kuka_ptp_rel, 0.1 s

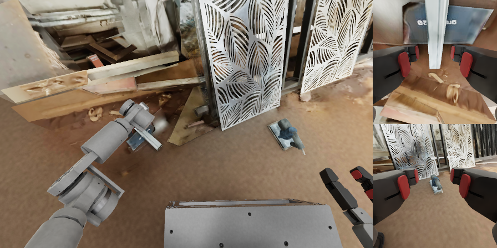R joints 20 -107 93 113 -35 30 -158, 278 -434 318, 93 2 -38, 2 -100 0, 106. L joints -128 -82 144 -41 -21 63 97, 591 490 21, 18 21 -96, -72 70 2, 106. Camera 261 199 941, 35 -2 -94, -2 -100 2

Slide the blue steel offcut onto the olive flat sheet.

L: PTP_REL {A1 0.11, A2 0.19, A3 0.08, A4 -0.37, A5 -0.13, A6 0.07, A7 0.10}
L: GRIP(105.9)
